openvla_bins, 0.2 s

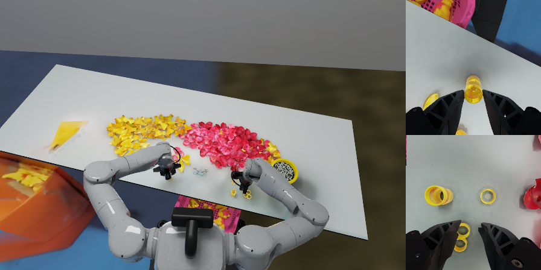R 221 285 1319, -13 51 85, 19 -83 52, 32. L -193 226 1337, -2 55 84, -98 16 -13, 24. Camera 1301, 2 -55 -84

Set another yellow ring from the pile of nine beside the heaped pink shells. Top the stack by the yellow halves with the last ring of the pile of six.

137 135 125 127 144 169 102 128 128 128 128 128 128 52
